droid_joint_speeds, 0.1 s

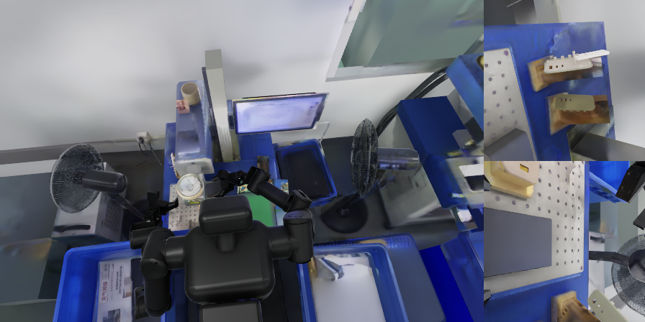R joints -33 -19 59 -72 -13 7 45, 403 88 41, -2 84 -54, 100 2 0, 89. L joints 30 13 19 -128 6 39 -29, 361 319 104, 79 -24 -57, -28 -96 2, 107. Camera -145 -48 1384, 46 -3 -89, -10 -100 -2

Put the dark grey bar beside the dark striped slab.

[-0.01, 0.10, 0.02, 0.13, 0.03, -0.04, -0.03, 0.17, 0.00, 0.00, 0.00, 0.00, 0.00, 0.00, 0.00, 0.00]
